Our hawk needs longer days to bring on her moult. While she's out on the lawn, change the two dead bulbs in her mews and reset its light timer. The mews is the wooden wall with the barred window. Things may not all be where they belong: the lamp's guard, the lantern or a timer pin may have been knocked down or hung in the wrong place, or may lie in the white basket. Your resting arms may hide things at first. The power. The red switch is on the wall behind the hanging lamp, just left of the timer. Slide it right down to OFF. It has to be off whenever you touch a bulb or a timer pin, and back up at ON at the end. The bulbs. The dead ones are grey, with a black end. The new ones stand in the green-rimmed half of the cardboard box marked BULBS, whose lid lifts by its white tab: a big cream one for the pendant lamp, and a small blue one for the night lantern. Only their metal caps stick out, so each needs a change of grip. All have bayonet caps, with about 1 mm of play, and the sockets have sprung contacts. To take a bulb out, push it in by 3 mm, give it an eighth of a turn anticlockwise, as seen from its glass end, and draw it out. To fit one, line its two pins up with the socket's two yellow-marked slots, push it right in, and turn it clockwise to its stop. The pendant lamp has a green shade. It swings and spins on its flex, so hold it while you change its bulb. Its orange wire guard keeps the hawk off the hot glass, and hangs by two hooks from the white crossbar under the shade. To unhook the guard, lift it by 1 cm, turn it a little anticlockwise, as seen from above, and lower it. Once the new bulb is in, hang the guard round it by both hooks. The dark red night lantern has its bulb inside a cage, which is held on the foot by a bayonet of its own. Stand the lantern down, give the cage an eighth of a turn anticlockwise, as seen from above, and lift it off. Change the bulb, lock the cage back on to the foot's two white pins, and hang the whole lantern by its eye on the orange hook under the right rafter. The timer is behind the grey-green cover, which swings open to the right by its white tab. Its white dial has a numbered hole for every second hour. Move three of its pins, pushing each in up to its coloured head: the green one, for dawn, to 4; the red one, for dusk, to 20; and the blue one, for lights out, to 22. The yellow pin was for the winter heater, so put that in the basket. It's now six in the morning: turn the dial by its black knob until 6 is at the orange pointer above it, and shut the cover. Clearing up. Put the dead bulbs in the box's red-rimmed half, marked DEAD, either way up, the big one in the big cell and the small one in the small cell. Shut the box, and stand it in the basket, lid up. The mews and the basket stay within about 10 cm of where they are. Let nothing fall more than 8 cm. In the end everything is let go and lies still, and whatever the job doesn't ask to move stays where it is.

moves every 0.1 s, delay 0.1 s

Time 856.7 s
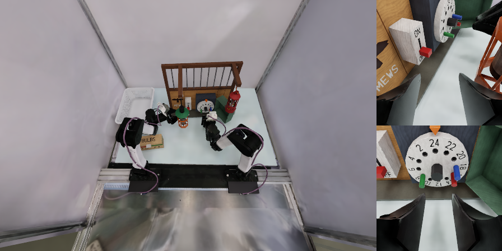C559 R528704392500499600600501500039 L478702396590499543543501410060

R486516510498500500486
R486515509498500500490
R485515508
R488510507499501502500
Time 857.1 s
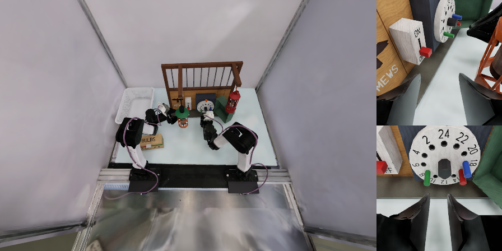C559 R524708395499501600600499501025 L478702396590499543543501410060

R488509509500501503500
R492507507500502503500
R496506506500502502500
R497504506500502502500
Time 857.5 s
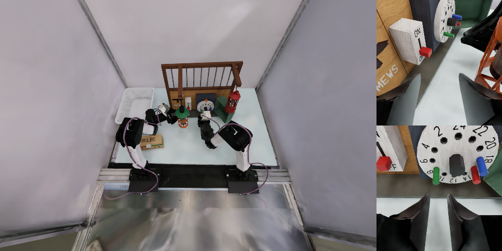C559 R520712397498503600600499502025 L478702396590499543543501410060

R497502507500502502500
R498502506500502502500
R500502507
R502502508
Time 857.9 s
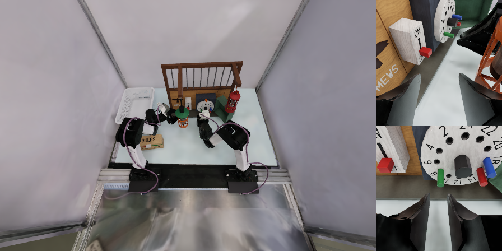C559 R518713399498502600600500502025 L478702396590499543543501410060

R503502508
R503501506
R504501504
R505502503
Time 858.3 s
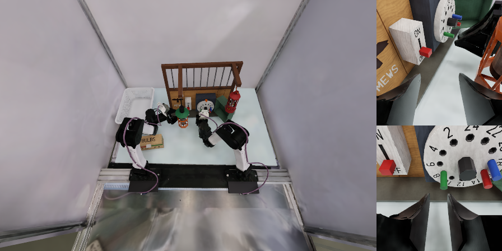C559 R517713400498502600600500502025 L478702396590499543543501410060

R505502503
R505501503
R505501503
R504500502
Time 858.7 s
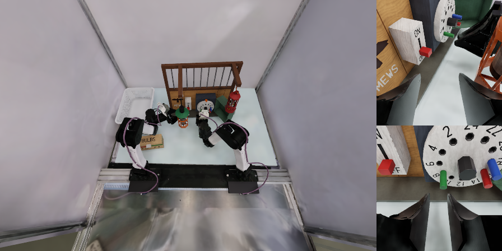C559 R517713401498503600600500502025 L478702396590499543543501410060

R502500501
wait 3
R501500502
R503499505
R503499508
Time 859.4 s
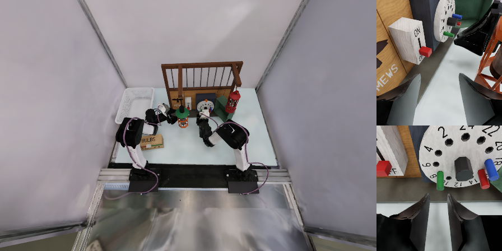C559 R518713401499503600600501501025 L478702396590499543543501410060

R502499511
R499500510
R498501509
R498501508
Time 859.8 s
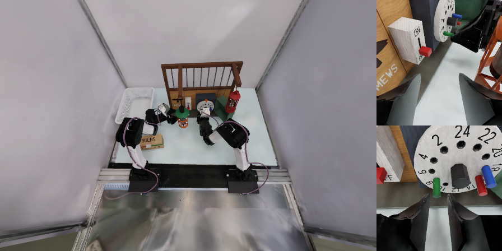C559 R519713404500502600600501500025 L478702396590499543543501410060

R498501509
R499500507
R498501504
R499502501
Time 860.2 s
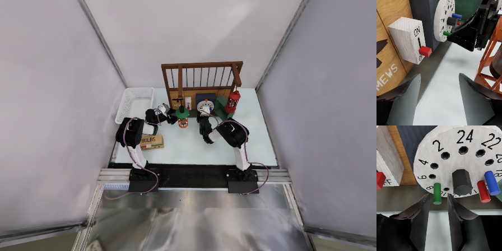C559 R519713407500503600600501500025 L478702396590499543543501410060

hold
hold
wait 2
R500500500501500500474
R500499500501500500474
